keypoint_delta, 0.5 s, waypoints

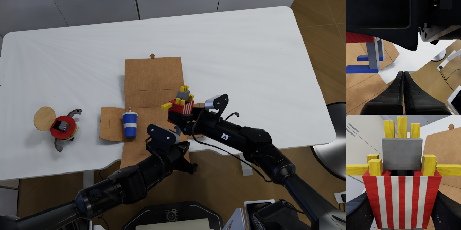R 12 657 256, -81 31 49, 56 65 52, 60. L 26 680 168, 55 65 52, 82 -30 -49, 0. Camera 854, -1 93 36, 100 1 0

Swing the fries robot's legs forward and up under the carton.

R500499500523527520478474479 L493499525
